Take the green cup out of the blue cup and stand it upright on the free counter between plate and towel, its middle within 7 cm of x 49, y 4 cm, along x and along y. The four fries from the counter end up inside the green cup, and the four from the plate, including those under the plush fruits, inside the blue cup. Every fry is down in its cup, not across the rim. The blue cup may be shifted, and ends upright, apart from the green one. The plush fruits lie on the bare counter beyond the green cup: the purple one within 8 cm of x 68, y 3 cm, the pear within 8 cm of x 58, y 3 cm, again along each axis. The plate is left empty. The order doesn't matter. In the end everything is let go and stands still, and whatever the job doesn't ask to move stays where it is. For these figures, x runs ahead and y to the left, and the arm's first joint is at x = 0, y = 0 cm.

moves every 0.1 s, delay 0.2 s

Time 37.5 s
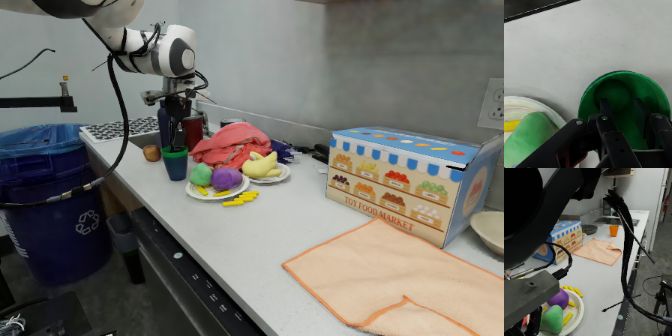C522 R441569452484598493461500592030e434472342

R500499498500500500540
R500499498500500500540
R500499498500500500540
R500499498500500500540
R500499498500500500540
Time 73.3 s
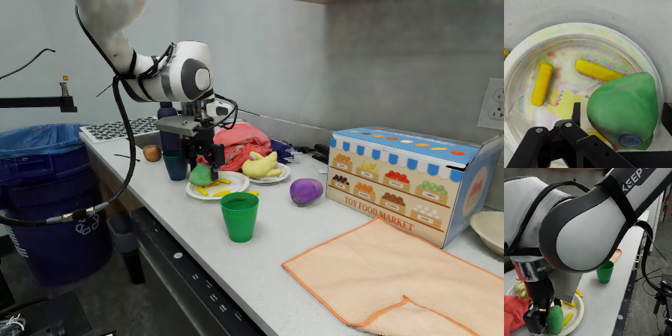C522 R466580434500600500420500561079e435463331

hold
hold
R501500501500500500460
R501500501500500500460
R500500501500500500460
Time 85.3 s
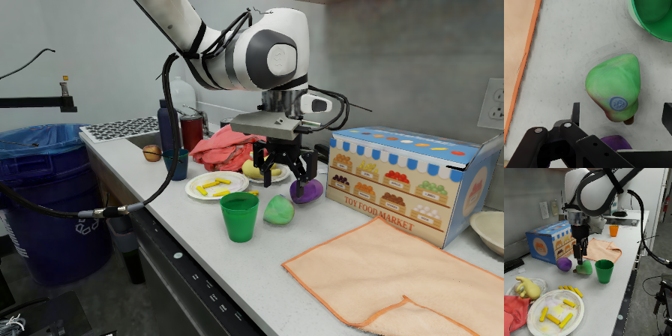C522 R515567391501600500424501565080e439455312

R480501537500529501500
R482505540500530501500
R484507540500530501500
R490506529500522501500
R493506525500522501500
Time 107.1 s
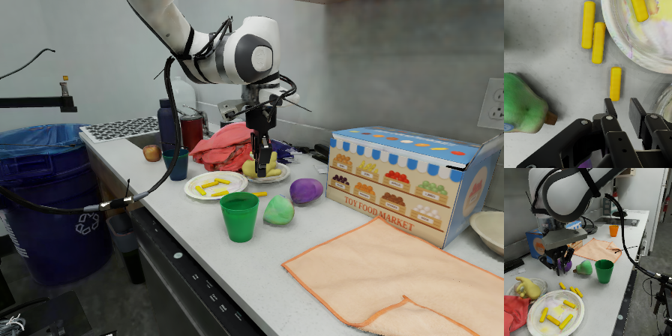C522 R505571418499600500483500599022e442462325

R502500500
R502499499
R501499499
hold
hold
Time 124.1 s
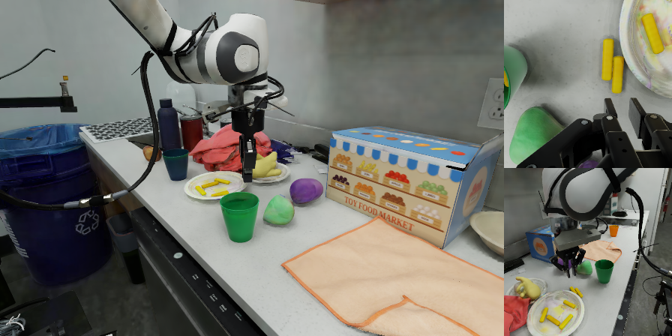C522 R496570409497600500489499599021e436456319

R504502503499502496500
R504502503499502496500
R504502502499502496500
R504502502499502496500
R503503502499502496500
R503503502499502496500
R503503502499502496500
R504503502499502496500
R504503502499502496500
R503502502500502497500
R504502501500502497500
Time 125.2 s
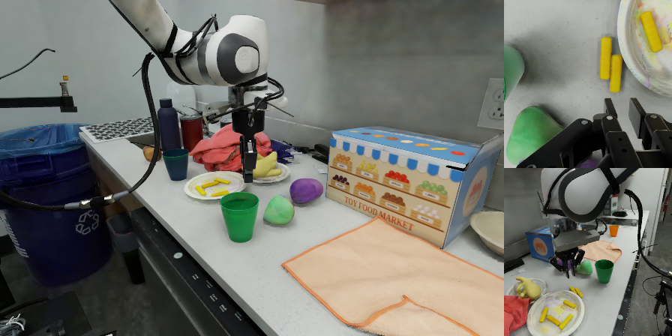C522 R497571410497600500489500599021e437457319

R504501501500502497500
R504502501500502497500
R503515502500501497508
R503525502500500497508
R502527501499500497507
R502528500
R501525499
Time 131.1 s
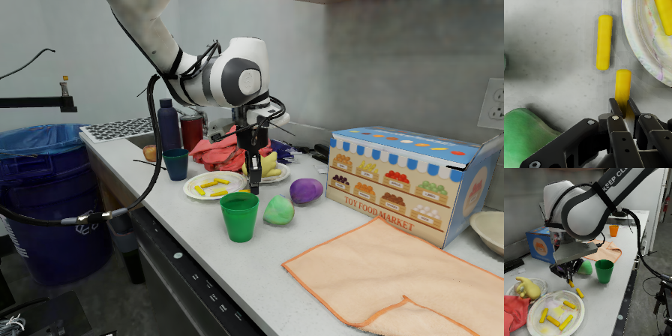C522 R501576411502600501492499600013e438458321

R494459462499497503490
R491475452499497503490
R489489449499497503490
R487496447500497503490
R486499449500497503490
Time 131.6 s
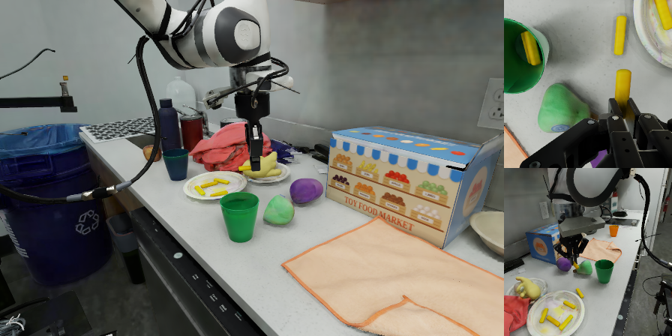C522 R501560400503600500492501600012e431452311

R487499454501497503490
R489499466502497503490
R491499473503497502490
R492500478503497502490
R493501481503498502490
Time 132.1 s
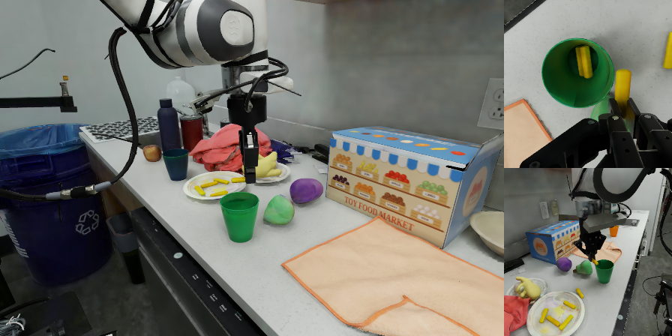C522 R498560385502600497492503600012e425448302

R495501484503498502490
R496500488503498502490
R497499490503497502490
R497499492503497502490
R497499493503497502490
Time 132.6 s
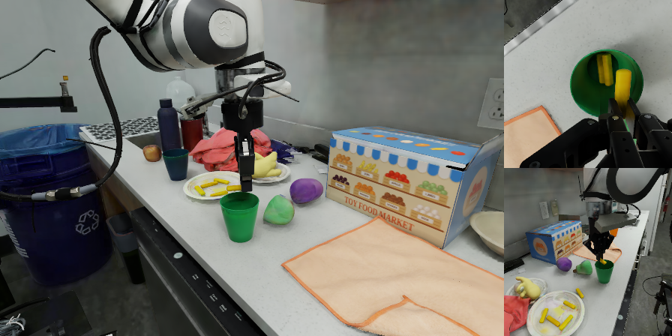C522 R496561377502600498492503600013e421447297

R498499493503498502490
R498499495503498502490
R499498498502498502490
R499498500502497502490
R500498502502497502490
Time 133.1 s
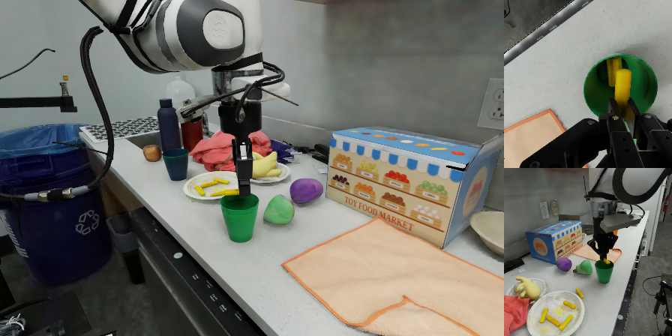C522 R495561374502600498492502600013e420446295

R500498502502497502490
R500498503502498502490
R500498503502498502490
R501498503502498502490
R501498503502498502490
R501498503502498502490
R501498503502498502490
R501498503502498502490
R500498503502498502490
R500498503
R500498503
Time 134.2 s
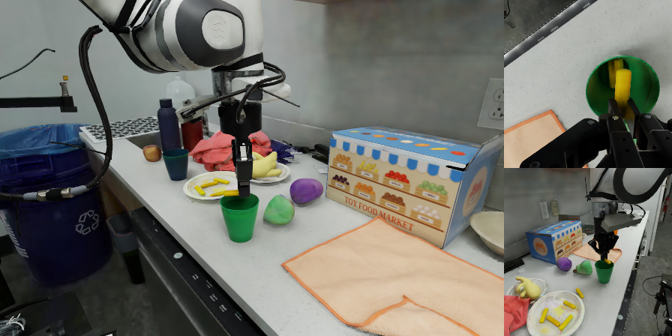C522 R495561373501600499491501600013e420446295

R500498503
R500498503
R500498503
R500499503
hold
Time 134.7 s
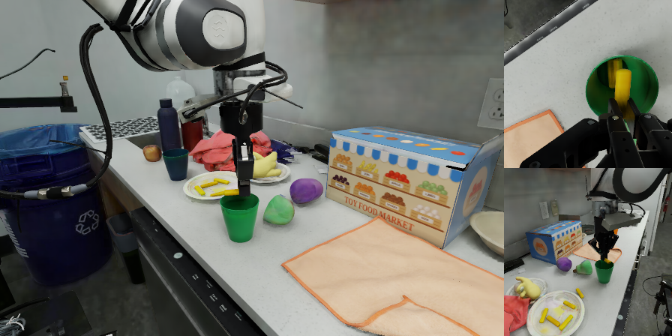C522 R495561374500600500490500599013e420446295

R500510501
R500520500
R500521500
R500526499
R500527500
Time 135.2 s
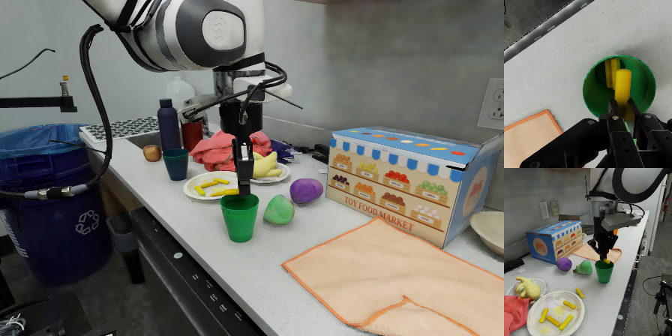C522 R495563374501600500489500599013e420446296

R500526500
R499520500
R499518500
R499516500
R500516499
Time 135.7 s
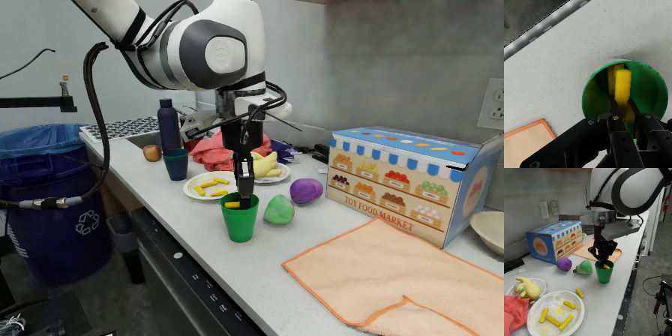C522 R495569374500600500489500599012e423447298

R500516499
R499516499
R499517499
R499514500
R499511500
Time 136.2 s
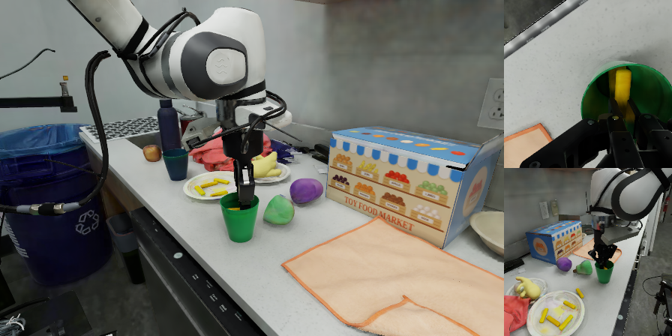C522 R495573374500600500490500599012e424447299

R499508500
R499507499
R499506499
R499506499
R500505500
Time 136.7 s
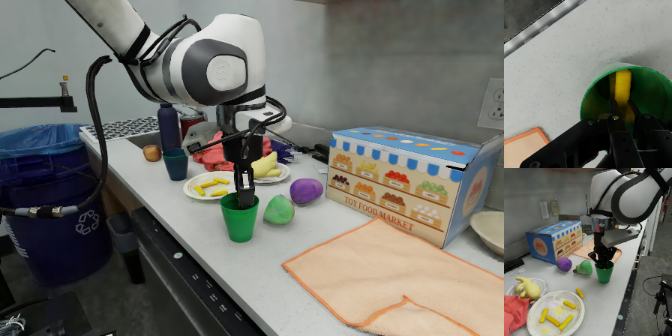C522 R495574374500600500489500599012e425448300

R500504500
R500504500
R500504500
R500504500
R500504500
R499504499
R499503499
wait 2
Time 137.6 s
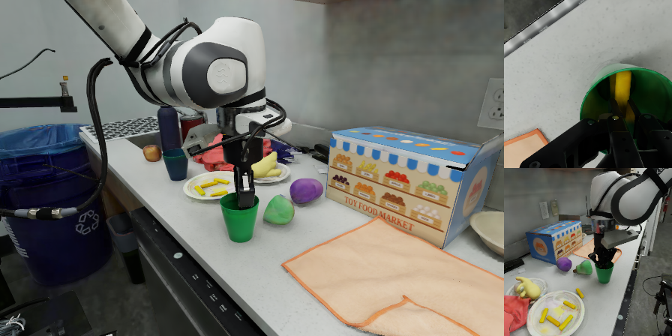C522 R495575374500600500489500599012e425448301

hold
hold
R500500500500500500514
R500500500500500500509
R500499500500500500509
hold
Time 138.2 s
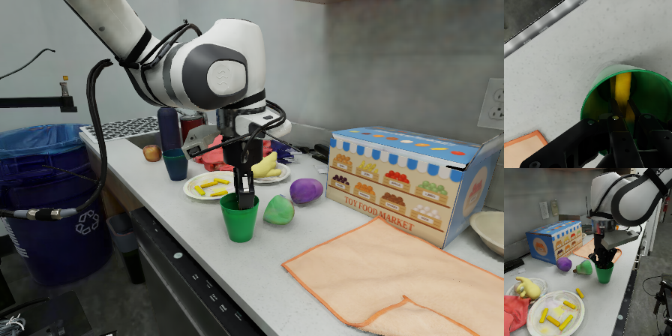C522 R495576374500600500489500599016e425448301

hold
hold
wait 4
R500479500
R500458500
R498441506
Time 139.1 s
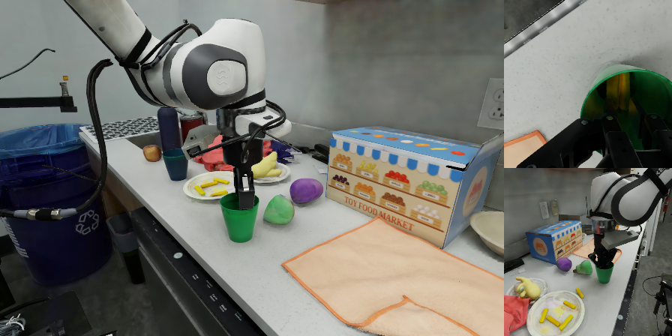C522 R495575374500600500489500599021e424447300

R496431512
R492451525500501501500
R490476535499503501500
R488498543499504502500
R489515546498505502500
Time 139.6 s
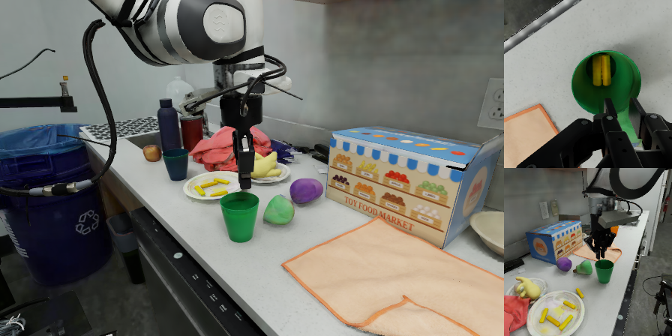C522 R495556380502600502488498599021e421446297

R492522546497505502500
R496524544498505502500
R500521537498504501500
R502520531499504500500
R503518525499503500500
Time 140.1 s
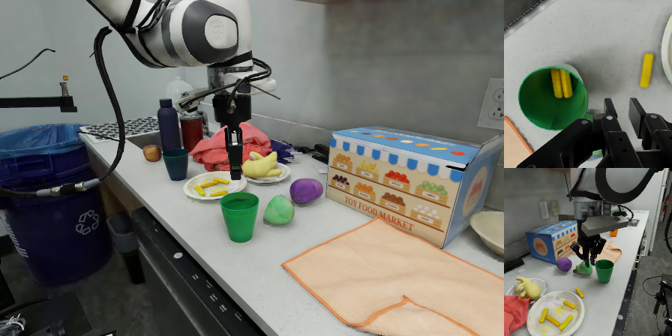C522 R490562394500600501491499600021e425448304

R502516521499503500500
R502514518499503499500
R502512516499503499500
R502510514499503499500
R502509512
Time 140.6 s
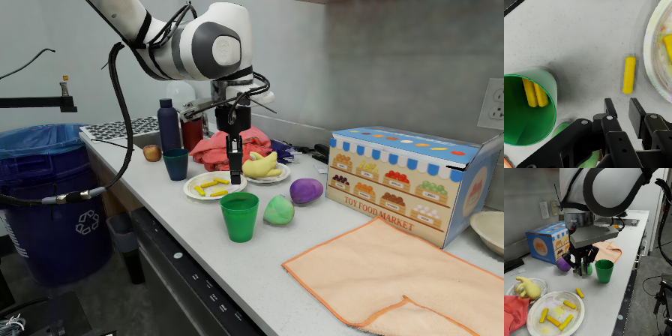C522 R490567401499600501493499600021e429451310

R503509511
R503509511
R503508510
R503506509
R503505507
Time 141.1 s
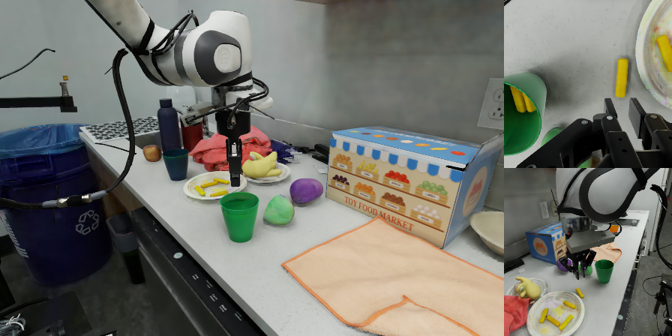C522 R489570403499600501493498600021e430452312

R503503505
R503503505
R503502504
R503502504
R503502504
R503502504
R503502504
R503503503
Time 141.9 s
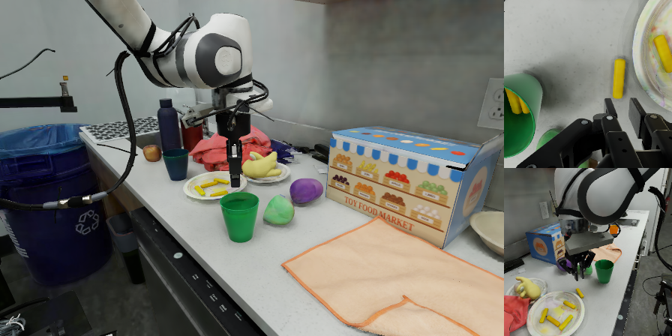C522 R489570404499600502494498600021e431453313

R503502502
R502502500
R502501499
R502500499
R502500499
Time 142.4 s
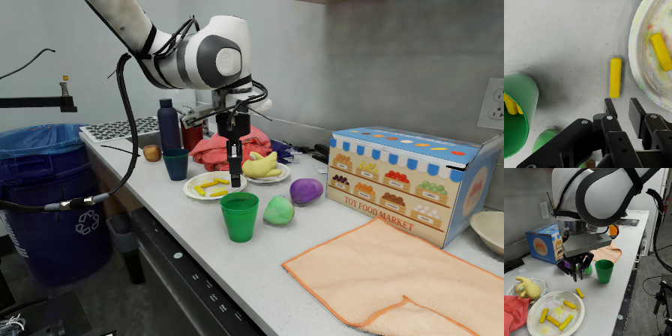C522 R489571405500600501495499600021e432453314

R502500498
R502500498
R502500498
R502500498
R502500498
R502500498
R501512499499500500506
R501521499499500500506
R501525500499500500505
R501527500
R500524499
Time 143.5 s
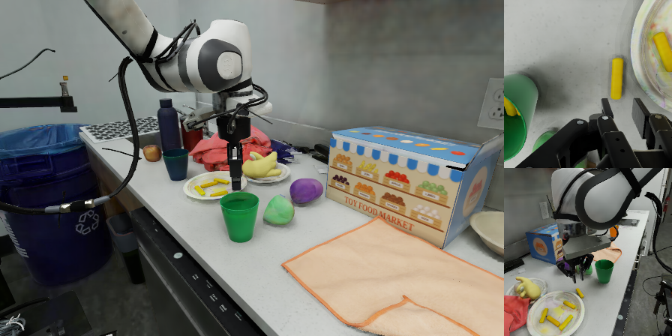C522 R490575405500600500495500600028e433454316

R500517499
R500513498
R500510498
R499510498
R499508497
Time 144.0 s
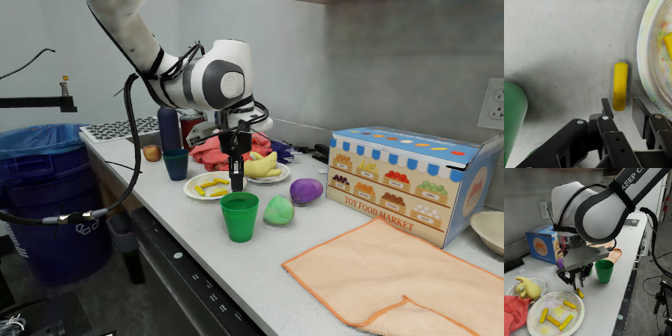C522 R490582406499600499495501600028e435456319

R499509497
R499509496
R499509496
R499507496
R499504496
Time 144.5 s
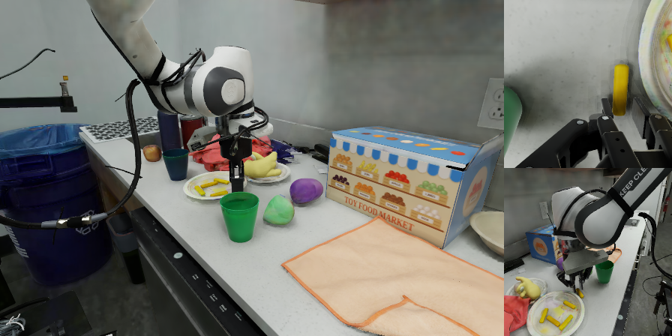C522 R490585406499600499495501600028e436457320

R499502496
R499501496
R499500496
R498500496
R498498497
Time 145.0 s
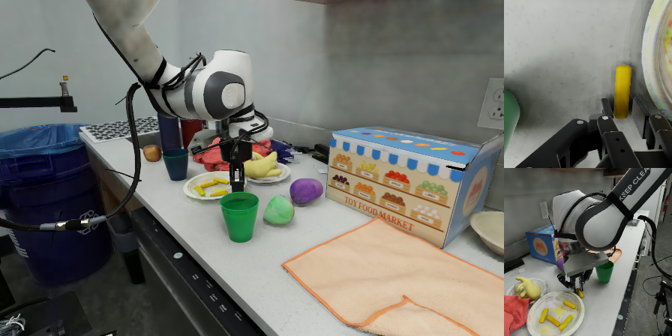C522 R490586406500600499495501600027e437458321

R498498497
R498498497
R498498497
R498498497
R498498497
R499498497
R499498498
R500498499
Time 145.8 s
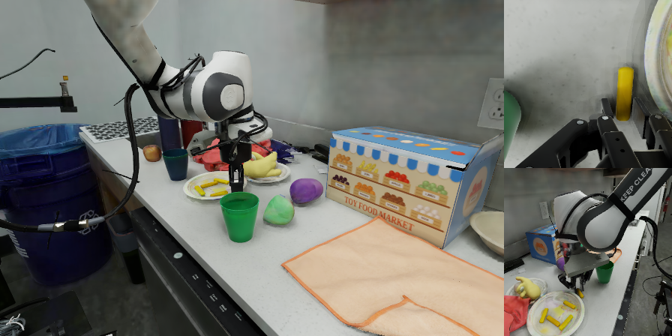C522 R490586405500600499495501600027e436457321

R501498500
R501498501
R501498501
R501498501
R501498501
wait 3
R500500501500500500473
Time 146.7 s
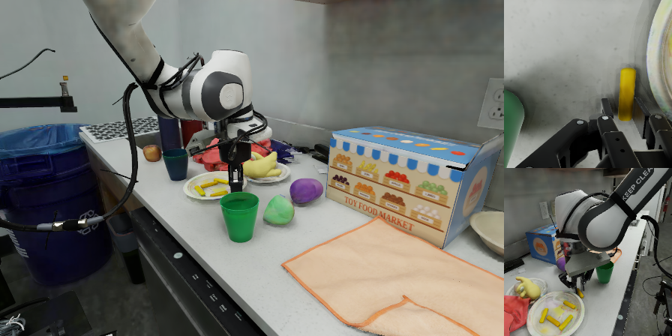C522 R490586405500600500495500600027e436457320

R500501501500500500473
R500501501500500500475
R500501501500500500486
R500501501500500500488
R500501501500500500488
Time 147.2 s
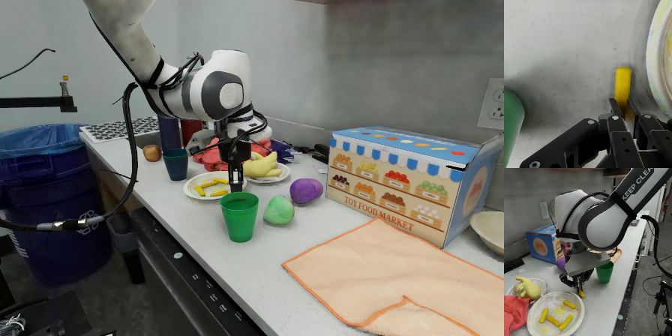C522 R490586405500600500495500600012e435457320

R500501501500500500488
R501501500
R501501500
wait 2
R500481500
R500461500
R501443496
R500431492
R502435475
R504444459
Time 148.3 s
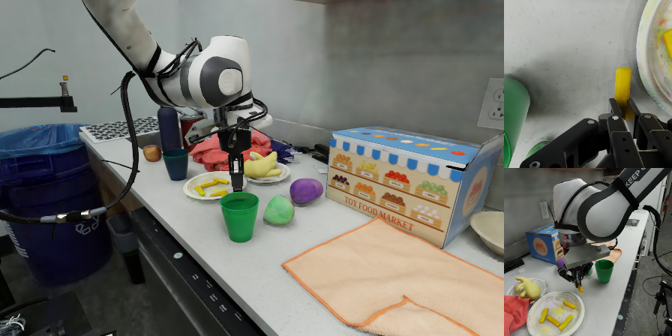C522 R491574405502600500495500600012e432454315

R505465449
R504482444500498503490
R501494448500498503490
R497499460500497504490
R496500469501497503490
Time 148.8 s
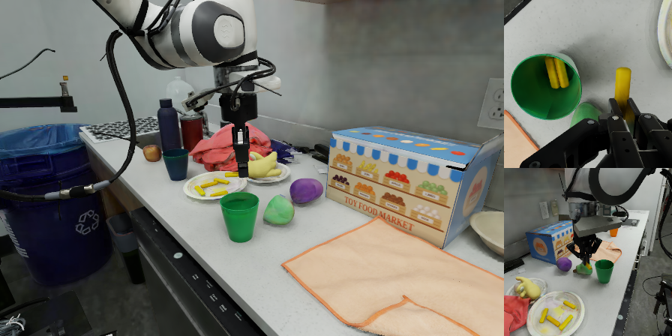C522 R495560392503600499497501600012e426449305

R496500475502497503490
R497500479502497503490
R498499482503497503490
R498499485503498502490
R498499488503498502490
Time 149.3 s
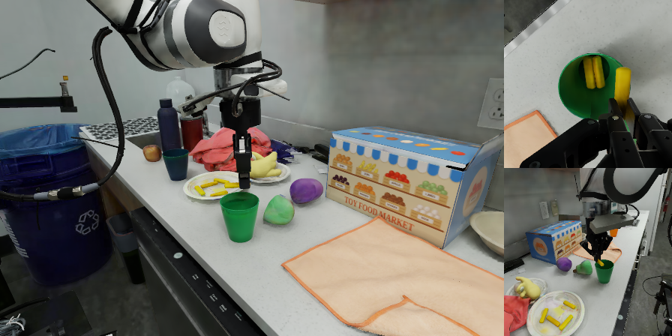C522 R495561380502600497497503600012e422447299

R498499490503498502490
R498499491503497502490
R499499491503497502490
R499499492503497502490
R498498495502498502490
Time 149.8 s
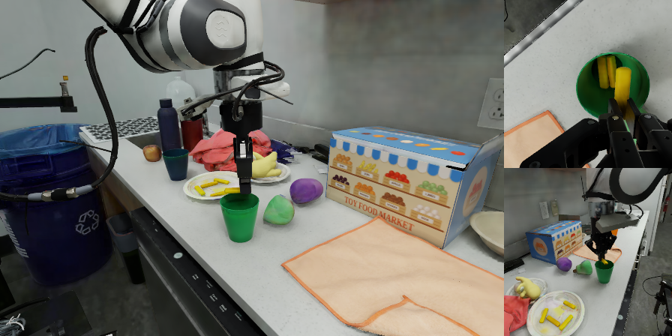C522 R496561375502600498497502600012e421446296

R498498498502498502490
R498497500502498502490
R498498500502498502490
R498498500502498502490
R498498500502498502490
R498498500502498502490
R498498500502498502490
R497498500502498502490
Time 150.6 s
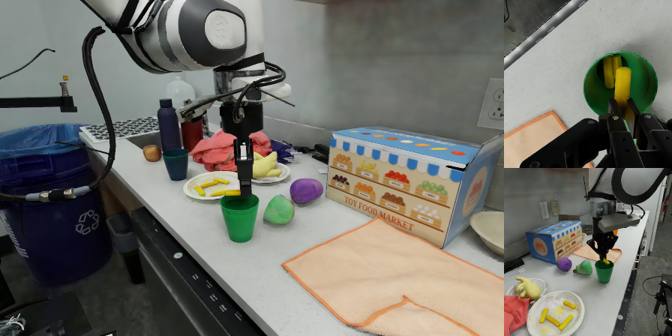C522 R496561374502600498497502600012e420446296

R497498500502498502490
R498498501
R498499501
R498500501
R498500501
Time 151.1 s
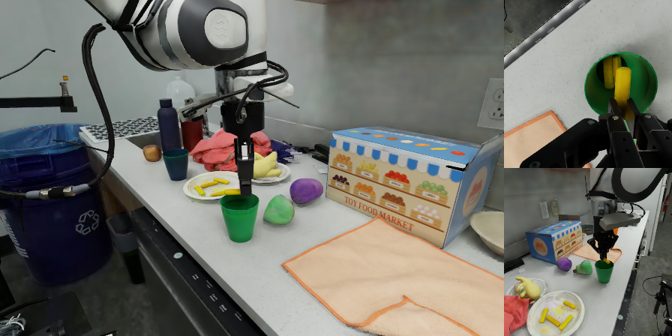C522 R496561374501600500495500600012e420446295

R498500501
R498510501
R498519501
R499519501
R500523502
R501523504
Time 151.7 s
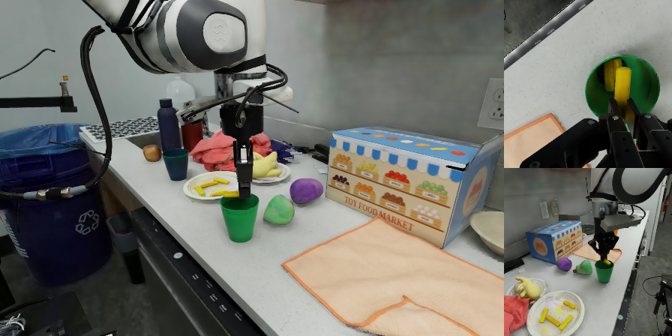C522 R495564373500600500495500600012e420446295

R502523504
R502518505
R502516504
R502514505
R502513504
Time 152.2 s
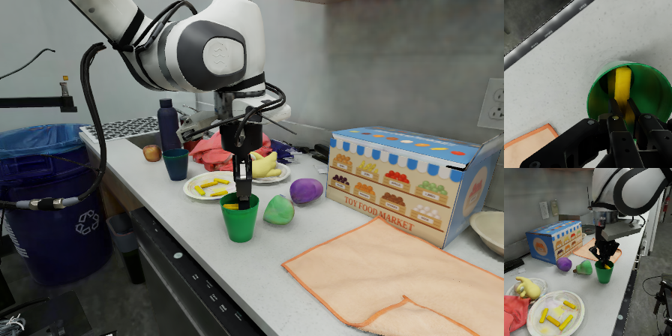C522 R495570373500600500495500600012e422447297

R502514504
R502514504
R502515504
R502512504
R501509504
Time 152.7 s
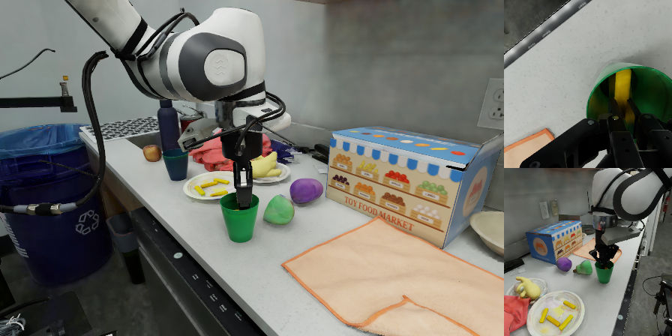C522 R495573373500600500495500600012e424447299

R501506504
R501505505
R501504504
R501504504
R502504504
R502504504
R502504504
R501504504
R501504504
R501504504
R502504504
R502503504
R502503503
R502502503
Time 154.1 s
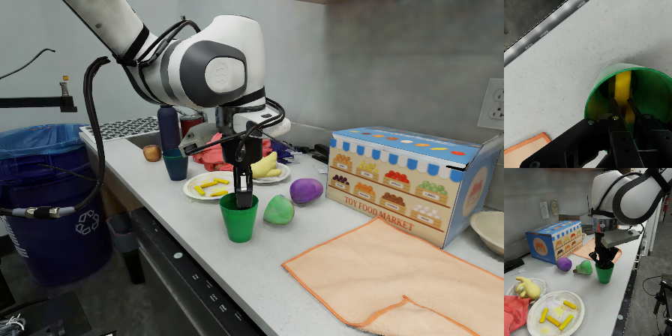C522 R495575373500600500495500600012e425447300

R502501503
R502501503
R502501503
R502501503
R502501503
R501500502
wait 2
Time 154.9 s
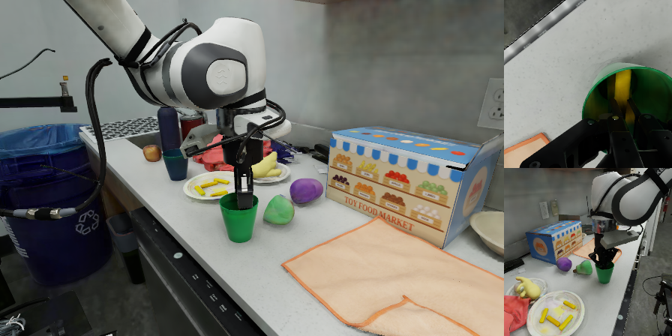C522 R495575374500600500495500600012e425448300

hold
hold
R500499500500500500514
R500499500500500500509
R500499500500500500509
hold
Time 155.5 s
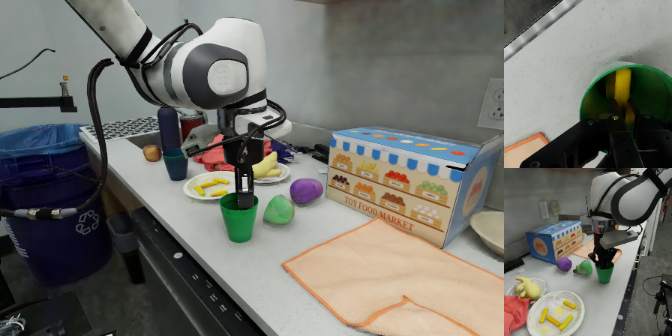C522 R495575374500600500495500600020e425448301

hold
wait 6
R499480499
R499459500
R494444508
R490435517500498500500
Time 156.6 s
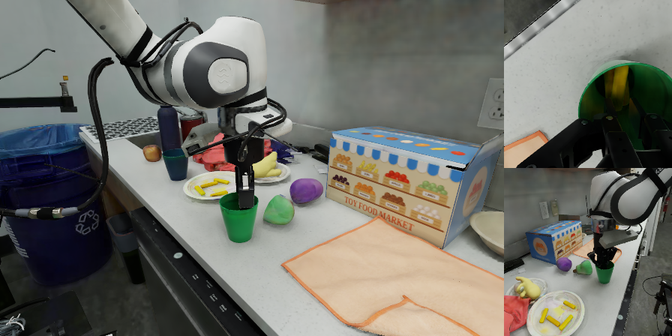C522 R496573375500600500495500600021e424447300

R483451527500494500500
R479471535499491500500
R478488540499488500500
R479501542498488501500
R482507544498488501500
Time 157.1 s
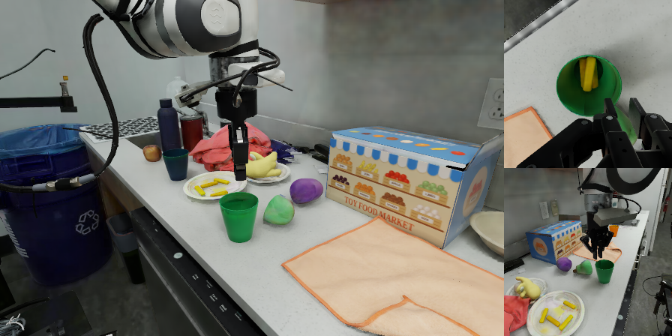C522 R491555385501600502487498599021e420447298

R484510545498488501500
R491509532498491501500
R491509532498492501500
R490508534498491500500
R487508540498489500500
